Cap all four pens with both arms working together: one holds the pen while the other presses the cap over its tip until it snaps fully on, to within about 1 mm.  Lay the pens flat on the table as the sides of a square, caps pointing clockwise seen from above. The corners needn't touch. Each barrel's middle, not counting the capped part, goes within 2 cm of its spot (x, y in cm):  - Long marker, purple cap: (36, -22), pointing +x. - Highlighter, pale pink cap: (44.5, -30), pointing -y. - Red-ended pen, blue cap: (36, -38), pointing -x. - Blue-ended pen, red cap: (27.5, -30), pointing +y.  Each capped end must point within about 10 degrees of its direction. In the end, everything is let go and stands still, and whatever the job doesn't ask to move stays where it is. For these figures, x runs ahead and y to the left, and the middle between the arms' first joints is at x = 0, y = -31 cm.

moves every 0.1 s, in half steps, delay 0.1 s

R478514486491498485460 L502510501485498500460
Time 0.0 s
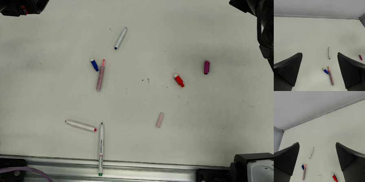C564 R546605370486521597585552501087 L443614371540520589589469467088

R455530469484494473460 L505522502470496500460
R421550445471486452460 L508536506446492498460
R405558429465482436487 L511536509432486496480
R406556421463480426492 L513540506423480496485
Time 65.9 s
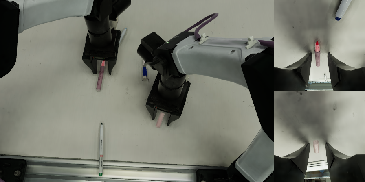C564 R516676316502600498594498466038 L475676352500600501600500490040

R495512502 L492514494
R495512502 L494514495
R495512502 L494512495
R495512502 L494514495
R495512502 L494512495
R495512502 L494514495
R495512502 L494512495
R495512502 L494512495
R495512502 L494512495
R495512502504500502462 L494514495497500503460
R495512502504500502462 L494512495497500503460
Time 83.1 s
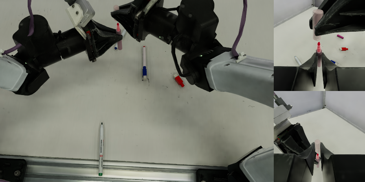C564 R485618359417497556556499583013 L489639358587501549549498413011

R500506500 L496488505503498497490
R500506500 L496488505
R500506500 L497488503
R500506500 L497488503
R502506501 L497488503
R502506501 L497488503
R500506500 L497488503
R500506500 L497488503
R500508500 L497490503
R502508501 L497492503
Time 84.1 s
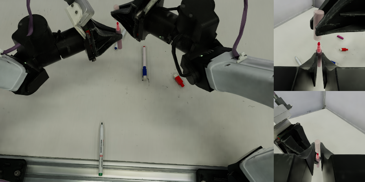C564 R485618359417497556556499583013 L489638359587500549549498413011

R501508503 L497494501
R501508503
R501508503
R501508503
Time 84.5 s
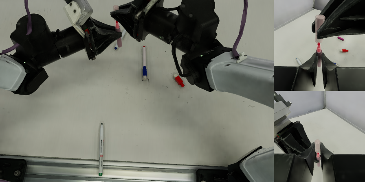C564 R485618359417497555555499583013 L489637359587498550550499413011

R503508503
R503508503
R501508503
R501508503
R501508503
R501508503
R501508503
R501508503
R501508503
R501508503
R501508503
R501508503
R501508503
R499516502496500498490 L500506500
R497524503495500498490 L499508502
R496532505491500496490 L499508502
R493540506489500495490 L499508502
R495544506489500495490 L498508504499498502490
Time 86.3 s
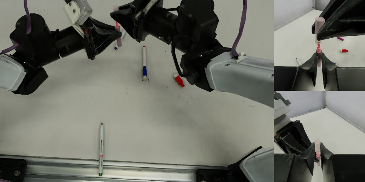C564 R485619359417498555555499583013 L489637359587498549549499413011

R495546506489500495490 L498508504
R496548505487500494490 L499498502500498500490
R497542503489500495490 L500486500503498497490
R497552503485500493490 L500468500510498493490
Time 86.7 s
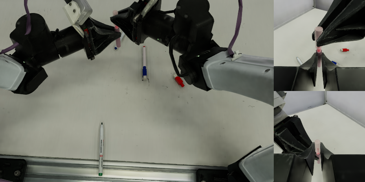C564 R484623360416502555555501584013 L488637359587499550550499413011

R497558503484500493490 L501456498513500490490
R499548502485502493490 L501456498515500491490
R500552500484502493490 L500446496517500490490
R500556500482502492490 L501442494517500490490
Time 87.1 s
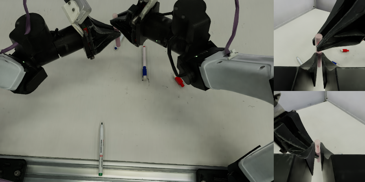C564 R484626360416504555555501584012 L488637360586499550550498414011

R500562500480502491490 L501436494520500489490
R502568501478502490490 L502430495523500488490
R504576502477502488490 L502426495524502486490
R504580500473502486490 L503418493526502485490
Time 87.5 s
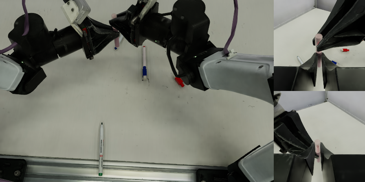C564 R483626360416503554554501584013 L487637359586500551551498414011

R503582499473502486490 L505414494527502484490
R503582497473502486490 L505414494527502484490
R503582497473502486490 L508416492527504484490
R506582496473502486490 L508416492527504484490
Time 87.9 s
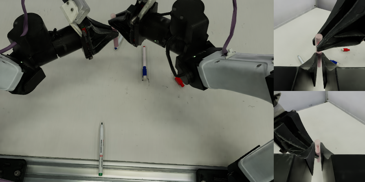C564 R483626360416503554554501584013 L487637360586500552552498414011

R506582496474502484490 L508414492527504484490
R506582496474502484490 L509414491527504484490
R506582496474502484490 L508414492527504484490
R506582496474502484490 L508414492527504484490
R506582496474502484490 L508414492527504484490
R506558496481502489490 L510438493521504487490
R506536496486502492490 L511462496515504491490
R507512494493502497490 L512484497509504495490
R507490494500502500490 L514506498503504499490
R507492494 L513504499503504499528
R506496496 L512506499502504501528
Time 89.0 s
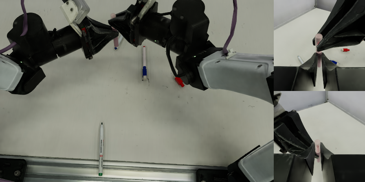C564 R483626360416503554554501584013 L487637359586499551551498414012

R503498497 L511508500502502501525
R503494497 L510512498
R503492497 L510514498
R503490497 L510518498496502505500
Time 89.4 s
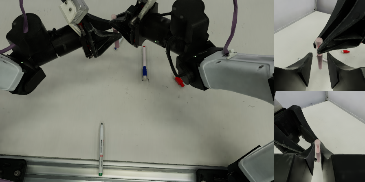C564 R483626360416504554554501584013 L487635360586496551551499414038

R503490497 L510522498496502505500
R503490497 L510522498495502506500
R503490497 L510522498495502506500
R503490497 L510522498495502506500
R503490497 L510522498495502506500
R503490497 L510522498495502506500
R503490497 L509522500495502506500
R503490499 L506520501496500505500
R503488499 L504514500
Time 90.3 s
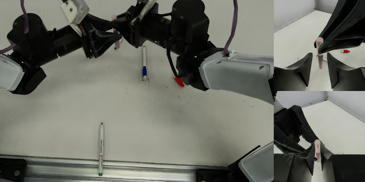C564 R483627360416504554554501584013 L487636360586498551551499414038

R500490500 L504506500
R500492500 L504504500
R500494500 L504504500
R500494500 L504504500
R500494500 L504504500
R500494500 L503504499
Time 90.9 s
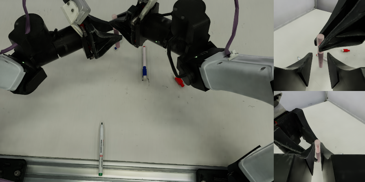C564 R483626359416504554554501584013 L487637360586498551551499414038

R500494500
R500494500
R500494500
R500496500
hold
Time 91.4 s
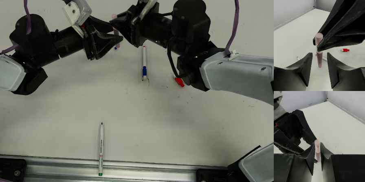C564 R483626359416504554554501584013 L488638359586499550550499414038

hold
L477500488
L454500475
L428502461
L409498449500500500500
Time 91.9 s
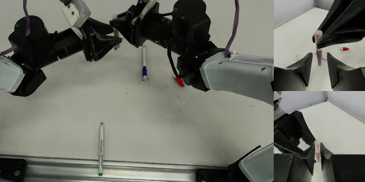C564 R483626359416504554554502584013 L486639358586500551551498414038

R510504507483502499490 L435508480478500514500
R521512512467504496490 L468526508456498531500
R539522522442510492490 L502550536433494547500
R548526530425512491490 L510576551418488557500
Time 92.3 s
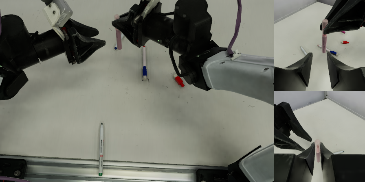C564 R486627360418508556557507582013 L478637357585508552553495415038

R551532527413516490490 L507604547407480566500
R554548517403518487490 L502632540400472572500
R551564508396524487490 L499642528400466576500
R554576502395528486490 L492630523405460576500
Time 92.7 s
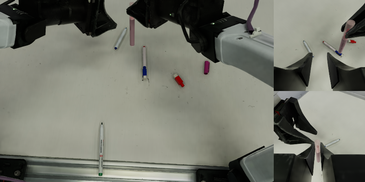C564 R494625368424525560565527571013 L483640370576540551560484422038

R556588501393534485490 L485614524412452575500
R564588500394542481490 L480602524418446575500
R565580501400550479490 L474594515428446573500
R568572500406554480490 L468586503436448570500
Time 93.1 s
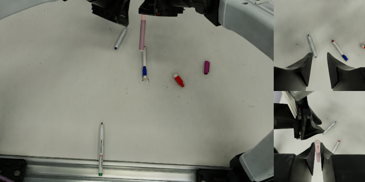C564 R502632374437556554578550538013 L490655383546580538581481444038

R569568498411560478490 L457578479449460556500
R573568498415566475490 L451566463462470542500
R573564498420570473490 L447544452472480529500
R576562497425574471490 L461516465481486518500
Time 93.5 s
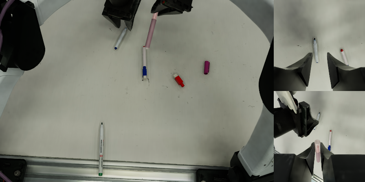C564 R511639378457578545587549496013 L489667386521594525591491460038

R571556492434570471490 L478502481491490509500
R568550491441568471490 L483500488493492506500
R556542483452554474490 L487504490495494506500
R546536481461544478490 L487504490494494504500
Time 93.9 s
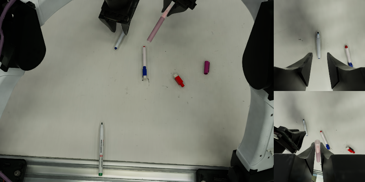C564 R519644382479591535584535458013 L487668383517596522593493463038

R534528473470528484490 L489504491496494505500
R524522476476516489490 L489504491496494505500
R516518479481508494490 L489504491496494505500
R513516482485504495490 L489504491494494504500
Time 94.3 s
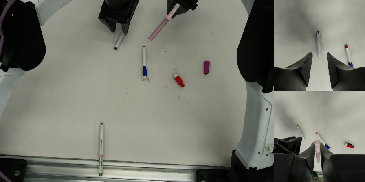C564 R523646381489595529579526444013 L487668383516596522593493463038

R509516484485502495490 L489504491494494504500
R509516484486502496490 L489504491494494504500
R509516484487502494490 L491506491496494505500
R509516484487502494490 L491506491496494505500
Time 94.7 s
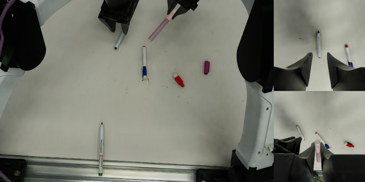C564 R523646381489595528578526443013 L487667383516596522593493463038

R509516484487502494490 L490506493497494503500
R509516484486500496490 L492506494497496503500
R507516484486500496490 L492506494497496503500
R507516484486500496490 L492506494497496503500
R507516484486500496490 L492506494497496503500
R507516484486500496490 L492506494497496503500
R507516484486500496490 L492506494497496503500
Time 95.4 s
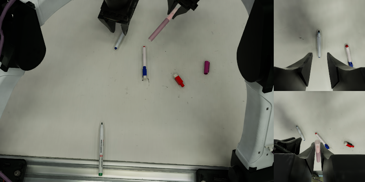C564 R523646381490595528578525443013 L487667383515596522593493464038

R507514485488500497490 L492506494
R507510490490500498490 L492506494
R506504492 L494506495
R503500497 L494506495
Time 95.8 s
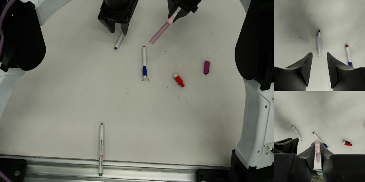C564 R524648380491597524578522441013 L486667383515596522594493465038

L495506496
L495506496
L495506496
L495506496
L495506496
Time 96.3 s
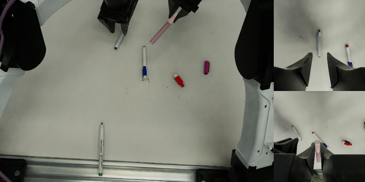C564 R524648380491597523578521441013 L486667383515597522594493465038

L495506496
L495504496
L496502498
L496502498
L501512503509502504500
L507520510519504506500
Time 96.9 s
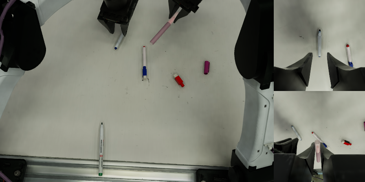C564 R524648379491597522578521441013 L486668382514597521594494466038

L509528510521504507500
L518504519524506500500
L526476531525504494500
L521484527521504492500
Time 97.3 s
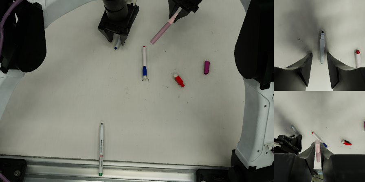C564 R524648379491597522578521441013 L484676380508597522594501465038

L517490525517502492500
L514494517513502495500
L514500517511502494500
L513506519511502496500
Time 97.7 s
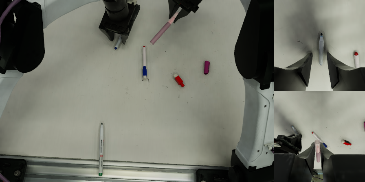C564 R524648379491597522578521441013 L485676381509596526593501464038

L513508519511502496500
L513508519511502496500
L514508517511502496500
L514508517511504496500
L514508517511502496500
L513508519511502496500
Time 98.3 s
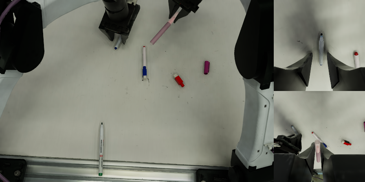C564 R524648379491597522578521441013 L485676381509596526593501464038

L513508519511502496500
L514508517511502496500
L514508517511504496500
L513508519511502496462
L513508519511502496462
L508508517510502498475
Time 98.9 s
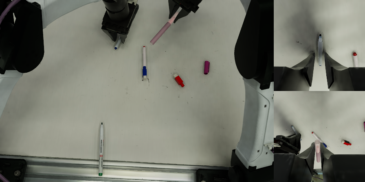C564 R524648379491597522578521441013 L486676382510596527593500464017

L501508512506502501493
L501508512506502501493
L501510512506502501493
L501508512506502501493
L501508512507502499493
L501508512507502499493
L501510512506502501493
L501510512
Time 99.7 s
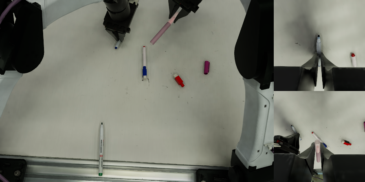C564 R524648379491597522578521441013 L487676382511595528593500464008

L501508512
L501508513
L501508513
L499488513
L500468511
L500448511
L500426509
R488508503495514502490 L498412505505502498493
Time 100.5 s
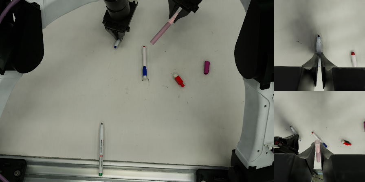C564 R524648379491597522578521441013 L487673382510595529593501464008

R478518505490530502490 L491408496
R460532511482552505490 L457408479519508491493
R450546509475570506490 L429398468534512482493
R439550508472582505490 L404384464556518472493
